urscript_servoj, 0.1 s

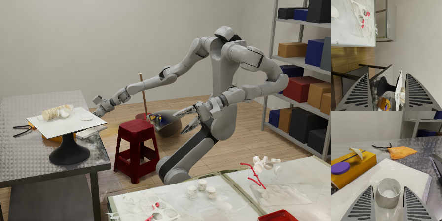R joints -56 -33 -18 -50 44 -19 -10, 753 -518 46, 79 -25 -56, -31 -95 0, 79. L joints 153 -17 -12 -163 -97 20 26, 365 253 273, 93 -2 -37, 37 0 93, 97. Camera 956 1687 911, -32 -88 -34, -94 34 0
servoj([-0.9803, -0.5733, -0.3201, -0.8792, 0.7682, -0.3403, -0.1715]) # right
rq_move(88) # right
servoj([2.6694, -0.2893, -0.2116, -2.8464, -1.6963, 0.3509, 0.4510]) # left
rq_move(50) # left

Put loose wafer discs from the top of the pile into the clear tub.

servoj([-0.9809, -0.5743, -0.3190, -0.8794, 0.7681, -0.3391, -0.1712]) # right
rq_move(82) # right
rq_move(46) # left
